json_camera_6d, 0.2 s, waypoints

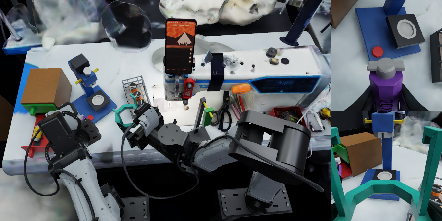R -104 20 760, -75 -51 42, 66 -66 36, 78. L -243 50 789, -7 -30 95, 86 -50 -10, 24. Camera 826, 0 -47 -88
{"right": {"position": [-0.104, 0.020, 0.760], "rotation": [-0.097, -0.545, -0.833, 0.657, -0.664, 0.357], "gripper": 0.078}, "left": {"position": [-0.243, 0.050, 0.789], "rotation": [-0.504, -0.812, -0.296, 0.861, -0.499, -0.098], "gripper": 0.024}}

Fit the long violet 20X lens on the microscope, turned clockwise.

{"right": {"position": [-0.104, 0.020, 0.760], "rotation": [-0.099, -0.544, -0.834, 0.657, -0.665, 0.356], "gripper": 0.072}, "left": {"position": [-0.239, 0.026, 0.779], "rotation": [-0.162, -0.886, -0.434, 0.980, -0.091, -0.179], "gripper": 0.019}}
